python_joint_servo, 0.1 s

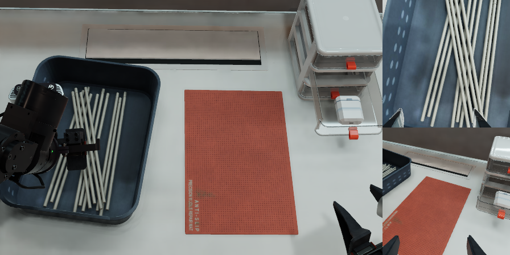R joints -17 29 30 -24 -39 -15, 247 -263 220, 86 39 -33, 41 -91 -2, 56. L joints -24 90 71 -44 -12 -25, 366 183 127, 46 1 -89, 8 -100 3, 59. Camera 4 0 861, 49 -5 -87, -2 -100 5
right.servo_j([-0.299, 0.502, 0.525, -0.417, -0.687, -0.254])
right.gripper.move(0.056)
left.servo_j([-0.411, 1.577, 1.244, -0.760, -0.209, -0.444])
left.gripper.move(0.059)

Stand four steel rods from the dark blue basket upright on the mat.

right.servo_j([-0.310, 0.510, 0.522, -0.416, -0.702, -0.261])
right.gripper.move(0.057)
left.servo_j([-0.397, 1.796, 1.534, -1.016, -0.145, -0.514])
left.gripper.move(0.058)
